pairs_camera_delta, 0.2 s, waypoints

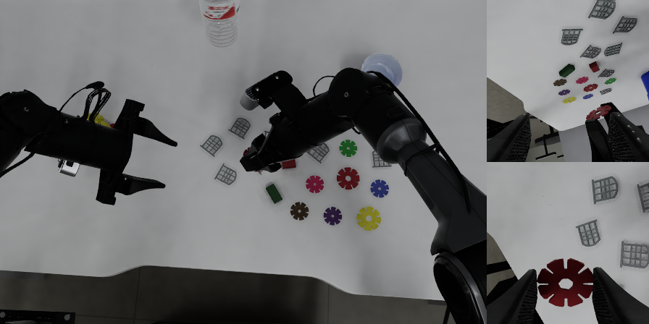R 21 -10 772, -56 32 76, 61 -47 64, 38. L -122 1 734, 68 21 71, 29 -96 0, 56. Camera 874, 0 -24 -97

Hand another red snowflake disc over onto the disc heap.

R: position x=-31 y=-3 z=-70 rotation rx=-3.0 ry=-17.8 rz=+17.2 grip=-11 | L: position x=+33 y=-13 z=-62 rotation rx=+1.8 ry=+16.7 rz=-8.7 grip=+1
